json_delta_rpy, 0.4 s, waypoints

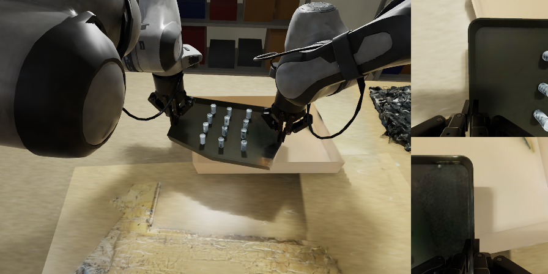R 575 -204 121, 1 1 -100, -27 -96 -1, 8. L 661 87 118, -1 -4 -100, -27 -96 4, 7. Camera 14 34 706, 70 -4 -72, -6 -100 0

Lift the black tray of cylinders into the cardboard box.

{"right": {"position": {"x": 75.0, "y": -40.4, "z": 4.3}, "rotation": {"roll": 2.9, "pitch": -0.5, "yaw": 8.8}, "grip": 0.00}, "left": {"position": {"x": 9.0, "y": -90.9, "z": 0.9}, "rotation": {"roll": -1.2, "pitch": 2.1, "yaw": 8.2}, "grip": 0.00}}
